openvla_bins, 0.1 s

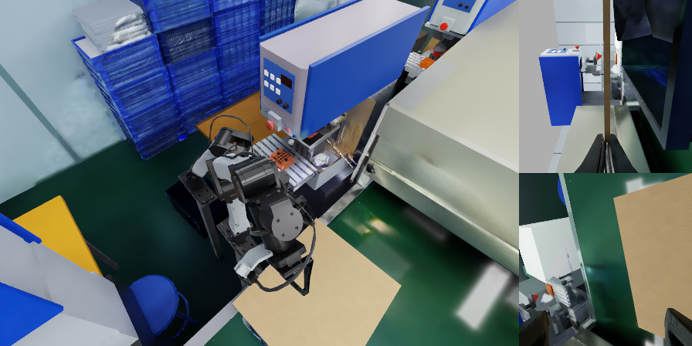R 73 226 561, 36 91 23, -37 -8 93, 73. L 185 180 961, 63 63 -45, -1 59 80, 4. Camera 1164, 0 -60 -80

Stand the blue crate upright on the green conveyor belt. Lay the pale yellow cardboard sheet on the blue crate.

128 128 128 128 128 128 189 128 129 128 128 129 128 0
